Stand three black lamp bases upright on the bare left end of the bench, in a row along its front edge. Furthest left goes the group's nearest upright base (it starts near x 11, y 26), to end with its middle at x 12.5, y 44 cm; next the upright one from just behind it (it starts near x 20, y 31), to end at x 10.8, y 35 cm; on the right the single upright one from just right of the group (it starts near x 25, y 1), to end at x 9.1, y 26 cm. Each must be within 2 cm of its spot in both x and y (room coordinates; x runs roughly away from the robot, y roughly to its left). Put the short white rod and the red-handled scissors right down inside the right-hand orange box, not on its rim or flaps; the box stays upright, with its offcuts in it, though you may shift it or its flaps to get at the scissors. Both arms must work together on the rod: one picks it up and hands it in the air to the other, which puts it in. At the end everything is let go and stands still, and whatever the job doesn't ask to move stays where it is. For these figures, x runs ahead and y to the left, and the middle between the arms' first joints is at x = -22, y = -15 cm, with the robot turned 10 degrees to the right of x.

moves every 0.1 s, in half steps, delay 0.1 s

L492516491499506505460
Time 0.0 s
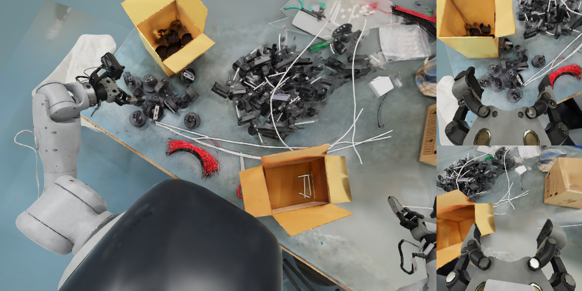C579 R627678251516555582599495484121e572680156 L428701343566557549560500420121e381687235

L486532483497512511460
L469560469493524520460e444458502
L457576460490534527461e388404509
L450578462489536529473
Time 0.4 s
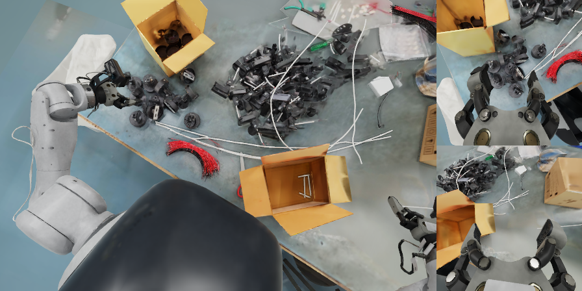C579 R627678251516555582599495484121e572680156 L424709338566564539549503413071e374680236

L452574461488538528487
L455566461489538525500e418348570
L454562464489540525500e450366582
L452560465489542525500
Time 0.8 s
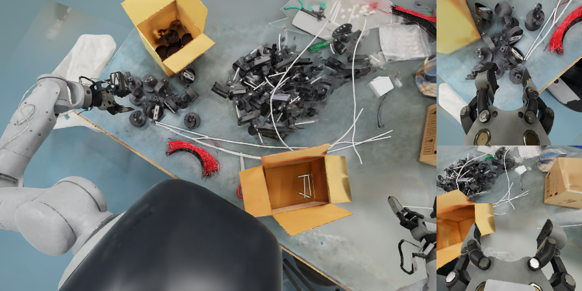C579 R627678251516555582599495484121e572680156 L417722331563576518522505403051e355653246

L450558469491544524500
L458544475493536520500e508436574
L468532484495526515500
L483518491497512506500
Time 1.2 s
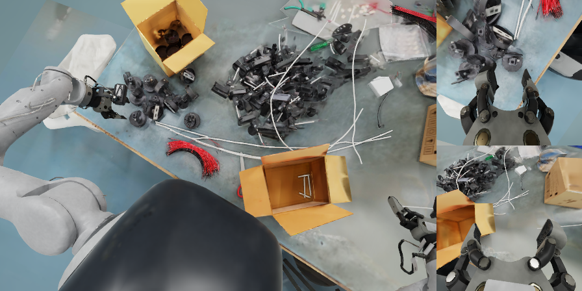C579 R627678251516555582599495484121e572680156 L409732324554584498494501400051e353637262

L491508496
hold
Le501492506
L509520500
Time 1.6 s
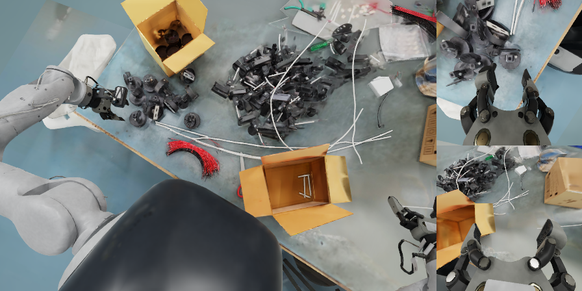C579 R627678251516555582599495484121e572680156 L407734323552585496491500400051e354635265

L520538498
L518544492
L518542492
L512532493
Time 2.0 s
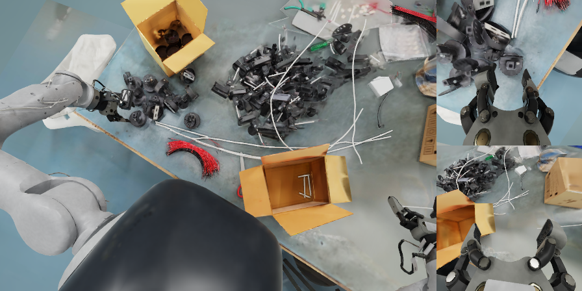C579 R627678251516555582599495484121e572680156 L412740324554584497492502400051e358630274

L500528488495504507500
L497516490498502504460
L497506495499502503460
L498502501500500500463
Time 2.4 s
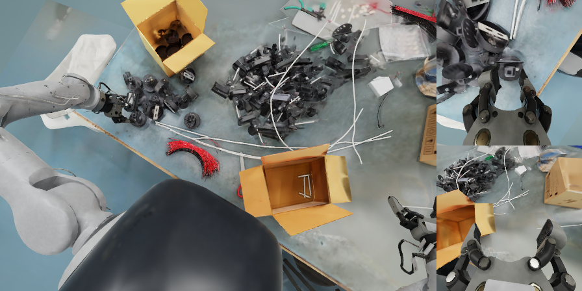C579 R627678251516555582599495484121e572680156 L413744323552585495491500400029e365624284

L500500500500500500480
L500500500500500500480
L500500500500500500480
hold
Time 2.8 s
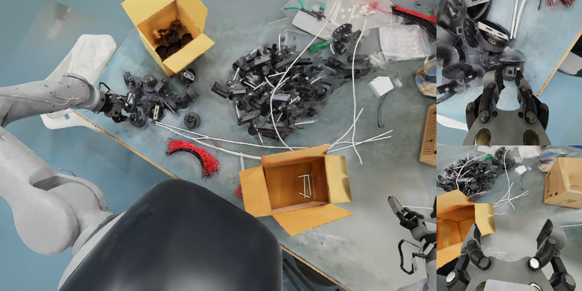C579 R627678251516555582599495484121e572680156 L413744323552585495491500400021e364625283

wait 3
L498484501
L496466500500498500490
L477464516502486496490
L463468535507474492490
L417482540505466497490
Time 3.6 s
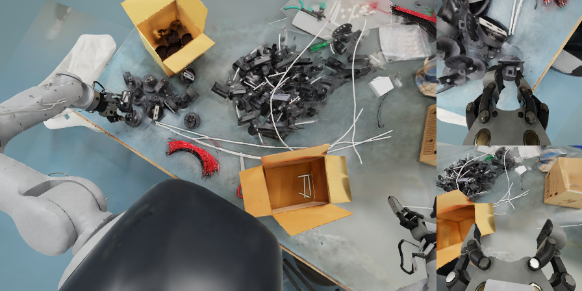C579 R627678251516555582599495484121e572680156 L408739323551586497496499400021e356633269

L388496538503460501490e489498472
L377500543501458502490e495484496
L376500541499460503490
L389504540500464500490
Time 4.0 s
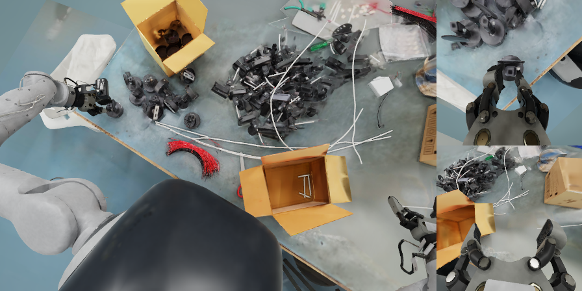C579 R627678251516555582599495484121e572680156 L390738331551585511520500402021e353635263

L405506536500470500490
L437518527499482503490e526476561
L465528515499490503490e524492551
L478528501
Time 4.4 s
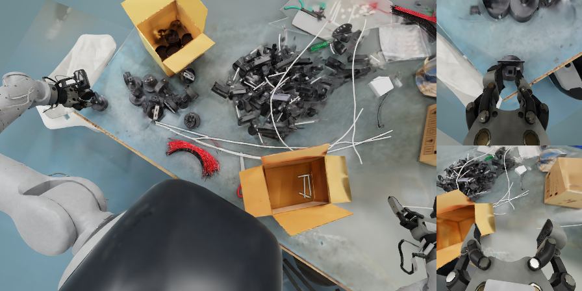C579 R627678251516555582599495484121e572680156 L372740340549584522541500409021e356633269

L493520504
L504508507502498496524
L502502503501498497524
L501500502500500500520e502494508
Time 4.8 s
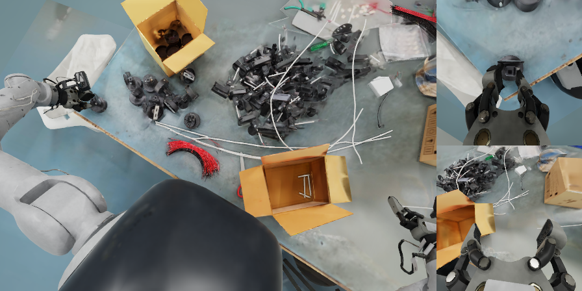C579 R627678251516555582599495484121e572680156 L370744340547585522542500409032e357637270

L500502500500500500505e502492508
hold
hold
hold
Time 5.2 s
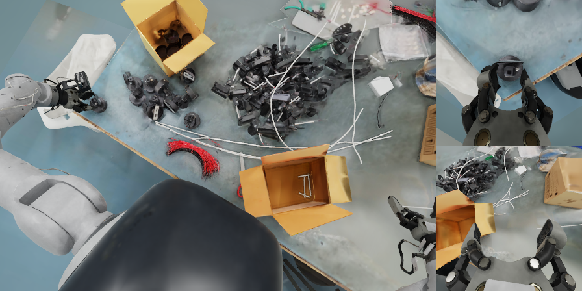C579 R627678251516555582599495484121e572680156 L370744340547585521542499409044e358636272

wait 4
L491480496
L481460490
L493454488499494503500
L511460482496488505500e579396593
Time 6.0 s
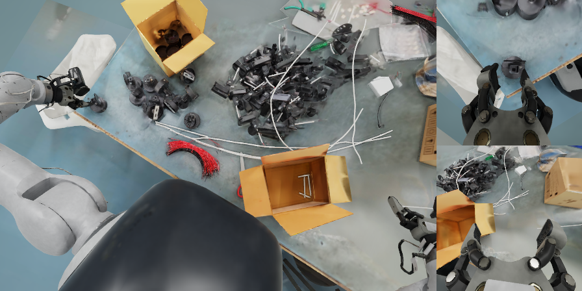C579 R627678251516555582599495484121e572680156 L369737343549583527545502411044e361627277

L545468481493478504518e572404562
L582464499497466499518
L619478506500458493511
L632494505504454491500
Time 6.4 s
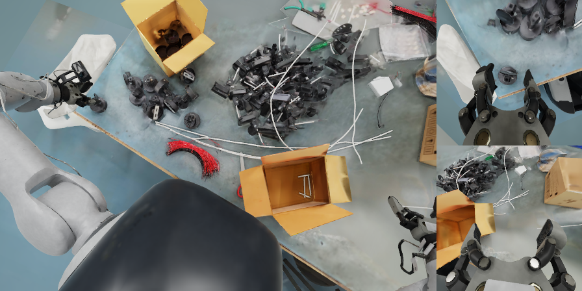C579 R627678251516555582599495484121e572680156 L378730344543584534559503420060e374609290

L632512494503458489500
L628520494503464489500
L597520493501474490500e470526485
L568516491501484490500e468530484
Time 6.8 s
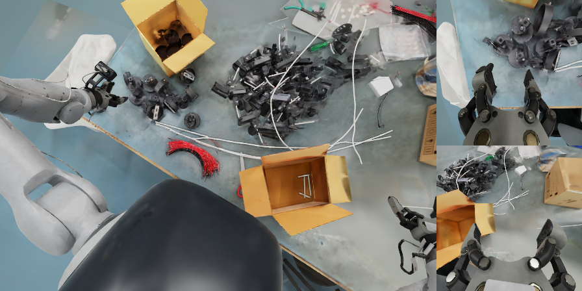C579 R627678251516555582599495484121e572680156 L402732347531580551583503444061e376604290

L535506496501492495500
L516502496
L504502495
L502502496
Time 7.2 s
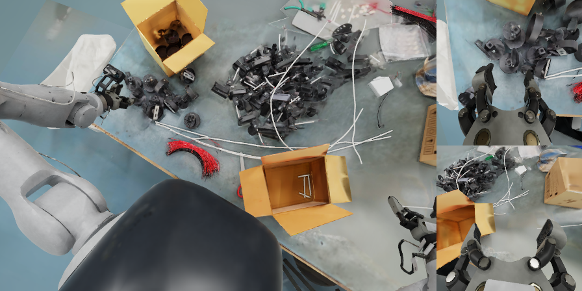C579 R627678251516555582599495484121e572680156 L408733347531579554586501449061e373607288

L502502496
L502502496
L502502496
L502502496
L503502498
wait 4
L508516509499494498500
L515532519499488498500
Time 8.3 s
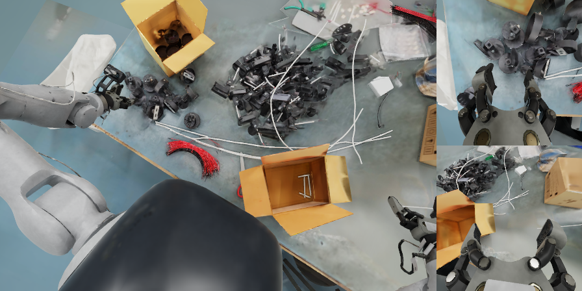C579 R627678251516555582599495484121e572680156 L409734347531579553586500450061e372609288

L518538527502490499500
L519538529
L510528522
L502520515
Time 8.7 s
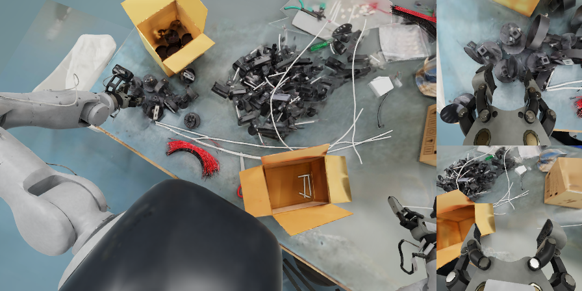C579 R627678251516555582599495484121e572680156 L413741352529579555589500454061e366620285

L500512507500498500460
L499504503498500501460
L499500503500500500460
L499500503501500502464
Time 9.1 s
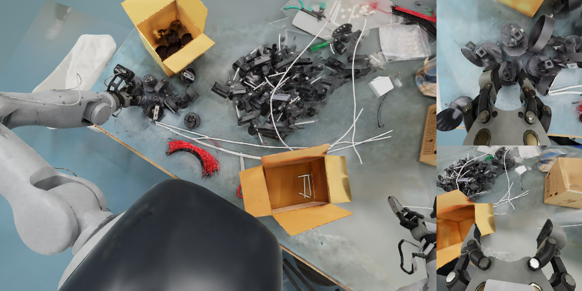C579 R627678251516555582599495484121e572680156 L413743353528579555589499455037e367623286

L498500501501500502465
L497502499501500502465
hold
hold
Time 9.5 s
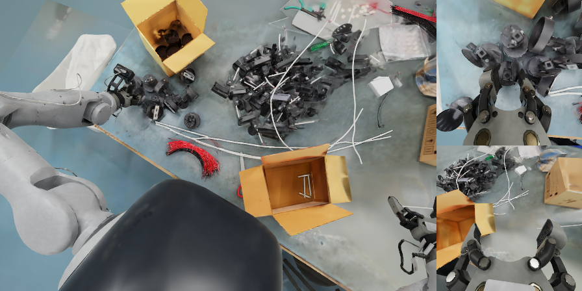C579 R627678251516555582599495484121e572680156 L413743353528578556589500455036e367623286

hold
hold
L497490499
L497478499
L490470494
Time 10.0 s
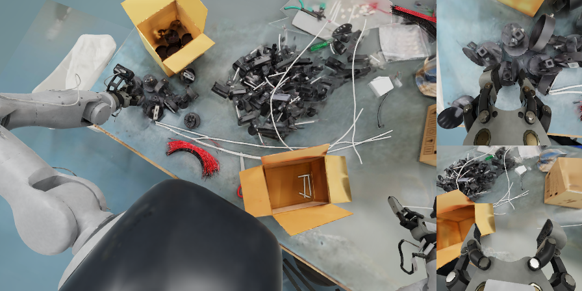C579 R627678251516555582599495484121e572680156 L412742352527579555589501455036e366622285

L492474498
L479472491
L449480463
L417494432
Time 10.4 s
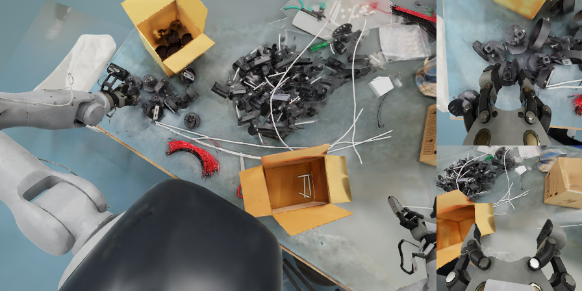C579 R627678251516555582599495484121e572680156 L409737350529578556589499455036e366616284

L411504417
L422504420
L450518445
L472532468
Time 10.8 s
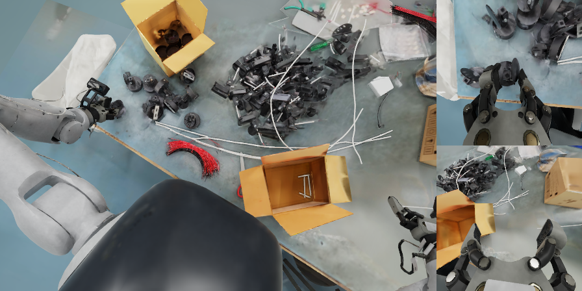C579 R627678251516555582599495484121e572680156 L393737335528578556589500455035e370609286

L490528490
L497522499
L500510504500500500524
L499502503500500500524
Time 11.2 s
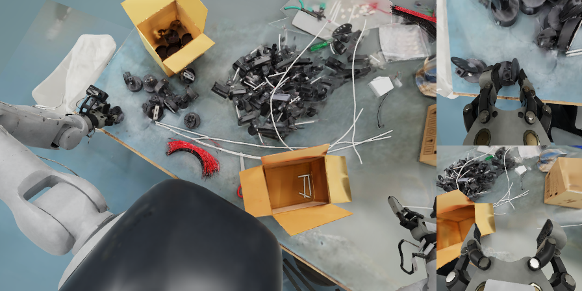C579 R627678251516555582599495484121e572680156 L391742332528579555589500455036e367613285

L500500500500500500520
L501500502502500499505
hold
hold
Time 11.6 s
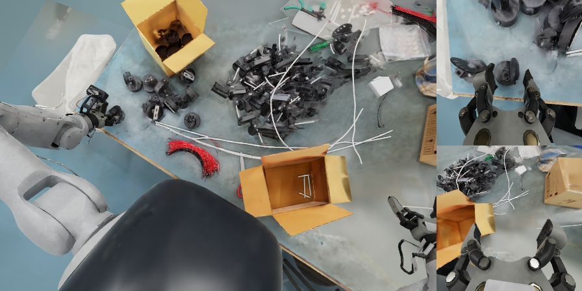C579 R627678251516555582599495484121e572680156 L391743332528578555589500455058e367613285

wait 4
L496482489
L491464475
L513460467
L538462467496502500500
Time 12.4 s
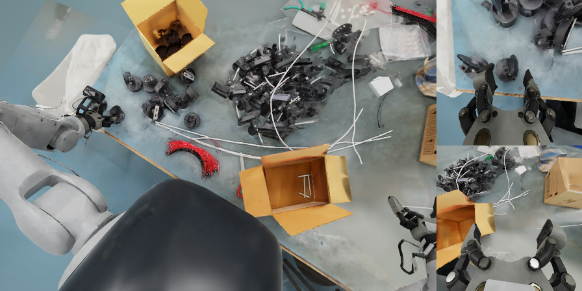C579 R627678251516555582599495484121e572680156 L391738330528578556589501455058e370609286

L585472472496504498492
L614480481499502498492
L639486485498502497495
L642492490
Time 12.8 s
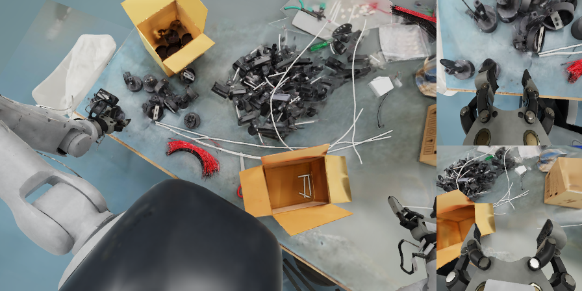C579 R627678251516555582599495484121e572680156 L408734325528579555589501454051e372606287

L640494491499502494500
L636496492498502492500
L613496496e435620443
L593494498500498496500e423670390
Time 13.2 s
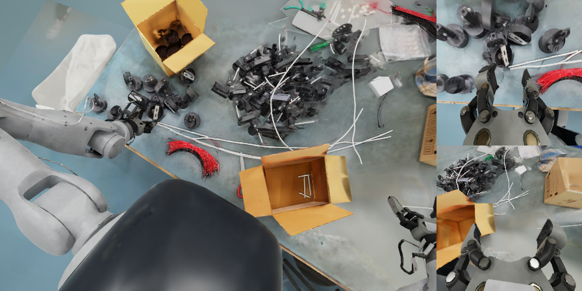C579 R627678251516555582599495484121e572680156 L431733324529579554588501452051e367615285

L588494500501494495500
L587490503503492494500e501646442
L607490498500496493500
L618492497500496496500
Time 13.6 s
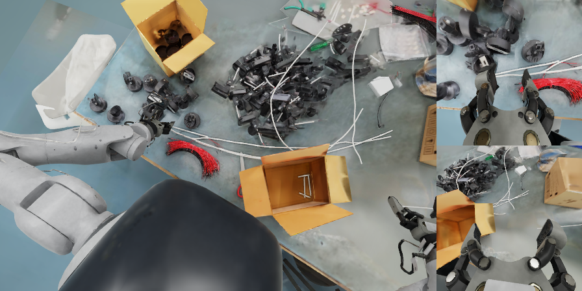C579 R627678251516555582599495484121e572680156 L450733323527579555589501454051e359649268

L599494501
L576494500501500497500
L535498501e528540496
L515498498e509522488
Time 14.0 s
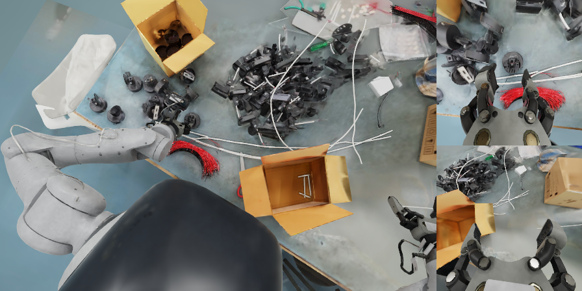C579 R627678251516555582599495484121e572680156 L466732323527579556590500456051e369665271

hold
hold
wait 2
L503518510500496500500
L507534521500492500500
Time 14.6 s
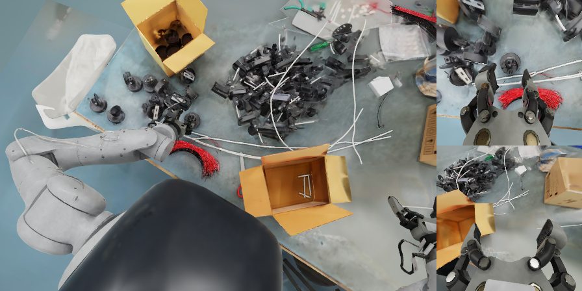C579 R627678251516555582599495484121e572680156 L467733323527579556590500457051e371668269

L512540525500492500500
L513538527e530544476
L510528522e524540473
L503522514
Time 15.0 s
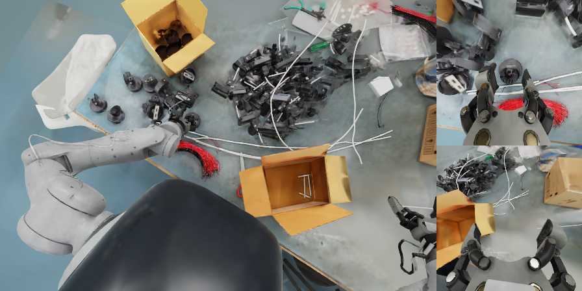C579 R627678251516555582599495484121e572680156 L469740328525578557591500460051e376675267

L501510506500498500460
L502500503500500500460
L503498501502500499462
L501498502502500499480
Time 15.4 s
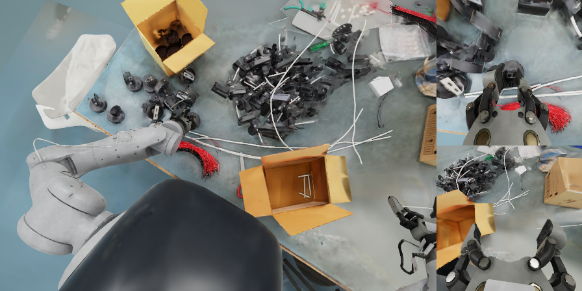C579 R627678251516555582599495484121e572680156 L469742330524579557592500461021e377677265

L500500500500500500480
L501498502500500500480
hold
hold
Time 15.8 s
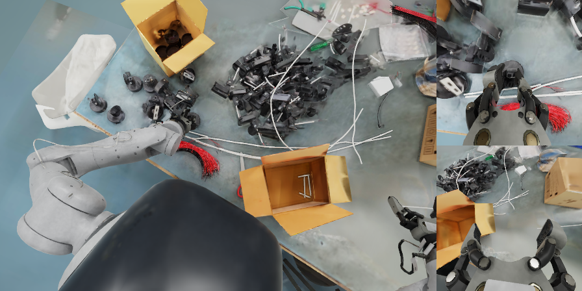C579 R627678251516555582599495484121e572680156 L470742330524579557592500461021e377677265

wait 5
L496482498
L494464497
L462464485
L430476471499502498490e435462447
L399492456496504500490e420444424
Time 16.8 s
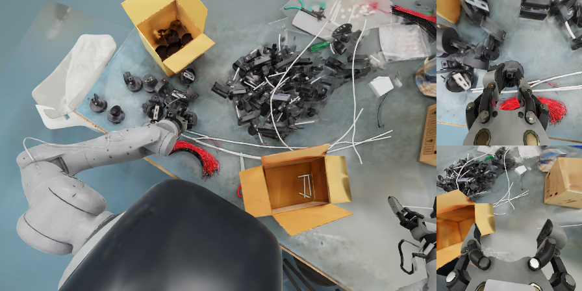C579 R627678251516555582599495484121e572680156 L465736328525578557592499460021e372672263

L384498451
L382504455497502502490
L388504458
L375502475e454414420
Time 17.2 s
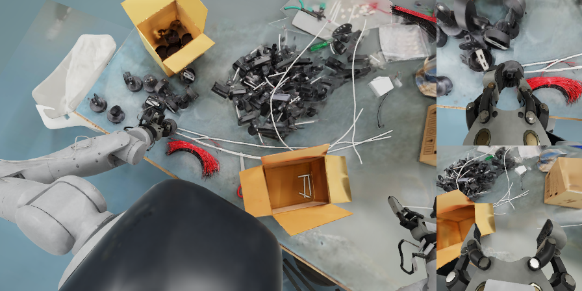C579 R627678251516555582599495484121e572680156 L447736320528579555591497458021e358659251

L367502484499498503490e468424408
L362506508502492503490
L363510523503492505490
L403520523503494505490
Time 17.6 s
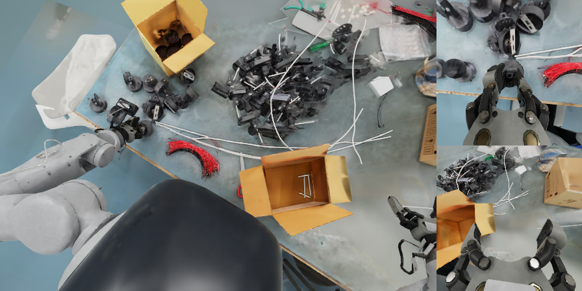C579 R627678251516555582599495484121e572680156 L419736319527578556591498458021e351644234

L437532515500494504490
L477530504
L492524502e504516500
L503512501500502500524e503514498
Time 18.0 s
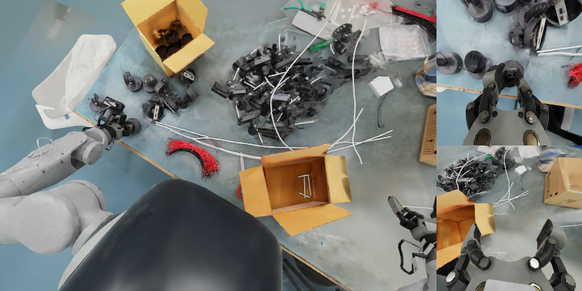C579 R627678251516555582599495484121e572680156 L408741322524579557592500461021e351643232

L500504500502500499524
L501502497500500500520
L499502498
hold
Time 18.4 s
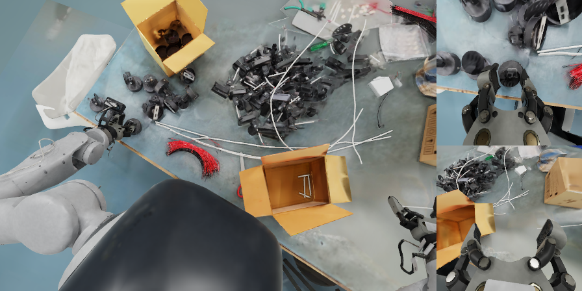C579 R627678251516555582599495484121e572680156 L408742322524579557592500461043e351644231

hold
hold
L498482488
L492466474
L506468471497516502500
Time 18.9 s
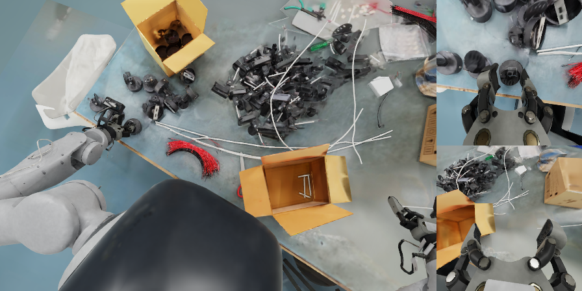C579 R627678251516555582599495484121e572680156 L408740320524579557592500460044e351643231

L521476476493530504500
L543488491492546507500e494490533
L562500499491556508500e496502565
L567506512493558511474
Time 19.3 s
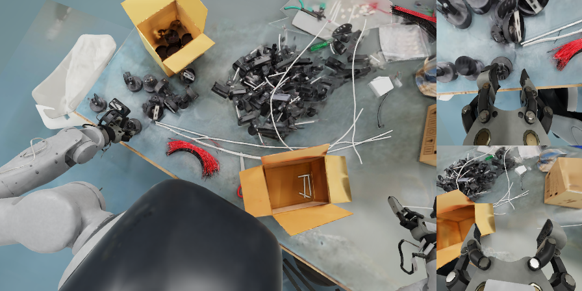C579 R627678251516555582599495484121e572680156 L415737315535583544578499438044e350638234

L568510514492562514474
L569514511492564514484
L567516512494562513500
L566518511496560514500
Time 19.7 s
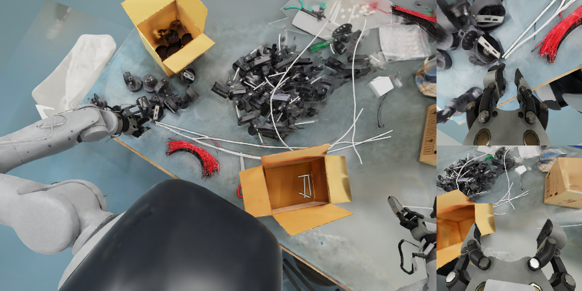C579 R627678251516555582599495484121e572680156 L430739315543588520543500410019e353634259

L561518509497558515500
L558518508498560517500
L559522506499562519500e645442629
L558524504500560516500e632472595
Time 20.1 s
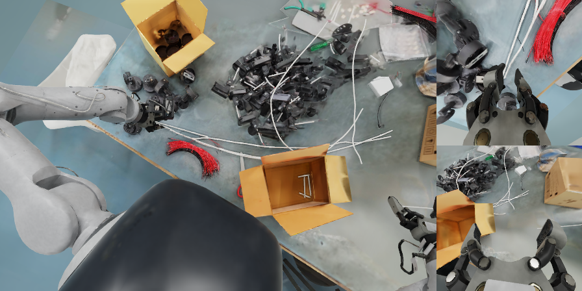C579 R627678251516555582599495484121e572680156 L444743316539592501502501400019e373620291

L554524506502556515500
L535528505501536511500
L522530501501520506500
L503520498499508503500
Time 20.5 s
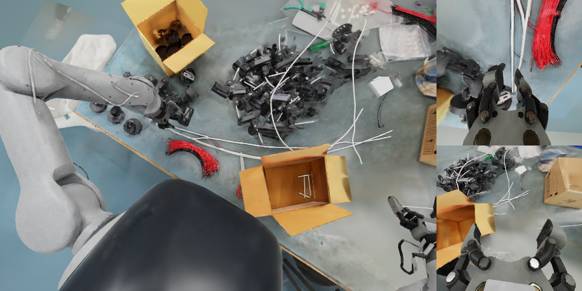C579 R627678251516555582599495484121e572680156 L453748316529595491470501405019e394618304

L501506497
hold
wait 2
L499516498
L499530498
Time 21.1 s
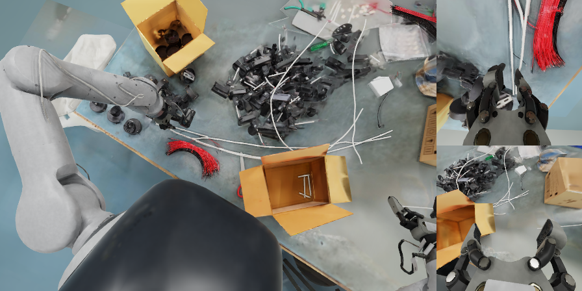C579 R627678251516555582599495484121e572680156 L453750315529595490467500405019e396619306

L498530497
L501522497
L502514499e527500507
L502510499e530494508
